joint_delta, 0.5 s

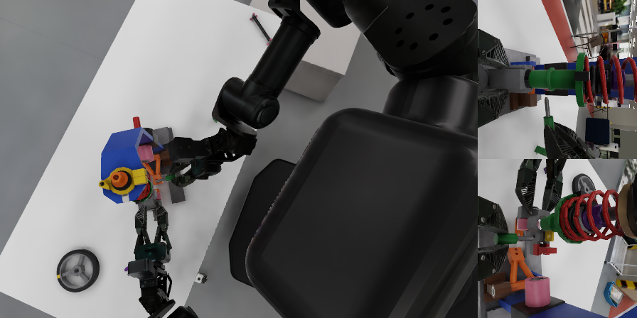R joints -45 -49 93 -118 -73 12 -40, 364 -6 144, 56 47 -69, 57 -82 -9, 15. L joints 0 33 -32 -74 19 -22 -32, 401 92 102, 51 -81 -30, -85 -53 -2, 26. Camera 161 16 958, 7 -16 -98, -93 -38 0

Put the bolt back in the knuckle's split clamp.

R497504500502501503501485 L505504501485502509508474
